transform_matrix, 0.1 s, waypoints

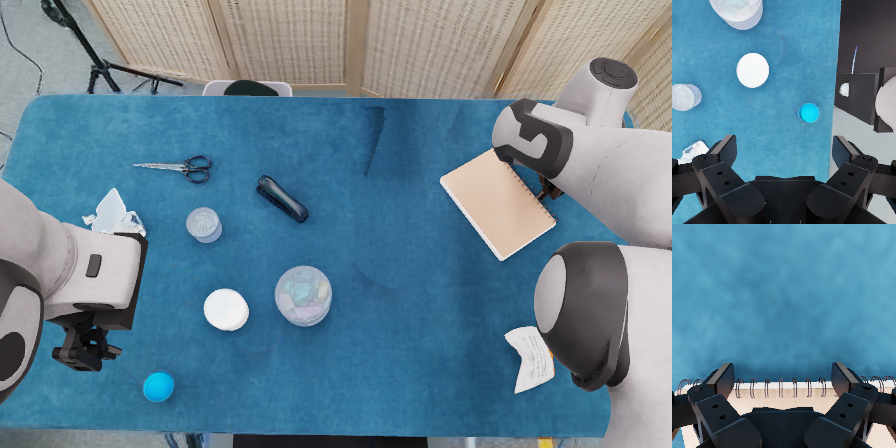R 662 -424 11, -1 1 -100, -85 -52 0, 85. L 322 240 298, -4 -2 -100, -100 2 4, 85. Camera 212 -27 884, 37 0 -93, 1 -100 1
right matrix: 0.522 -0.853 -0.009 0.662 -0.853 -0.522 0.006 -0.424 -0.010 0.004 -1.000 0.011; gripper: 0.085
left matrix: -0.018 -0.999 -0.043 0.322 -1.000 0.019 -0.016 0.240 0.016 0.043 -0.999 0.298; gripper: 0.085

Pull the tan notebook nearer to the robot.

right matrix: 0.457 -0.890 -0.002 0.632 -0.890 -0.457 0.001 -0.388 -0.002 0.001 -1.000 0.010
